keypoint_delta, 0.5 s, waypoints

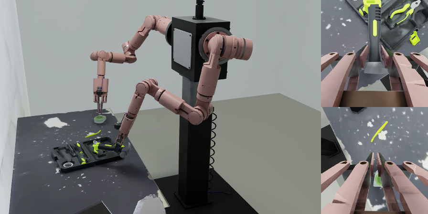R -359 742 1973, -3 94 -35, -100 0 9, 7. L -198 746 1496, -37 92 15, 25 -5 97, 30. Base. Camera 850, 0 34 94, 100 0 0

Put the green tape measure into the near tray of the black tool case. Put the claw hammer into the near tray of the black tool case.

R481510573570500486424500511 L500500500493502471508499529 B500500500
